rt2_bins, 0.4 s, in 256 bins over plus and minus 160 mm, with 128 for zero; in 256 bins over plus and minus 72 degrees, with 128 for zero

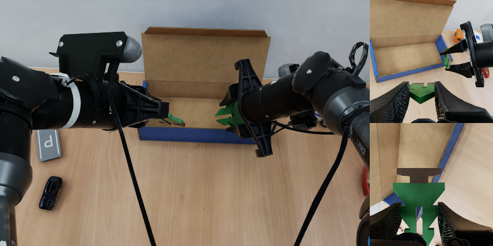R 343 -38 133, 33 44 -84, -84 -28 -47, 43. L 272 101 246, 53 -48 -70, -31 -87 38, 31. Camera -30 23 655, 56 4 -83, 7 -100 0

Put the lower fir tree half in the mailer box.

0 156 116 128 82 125 173 255 128 128 127 128 128 128 255
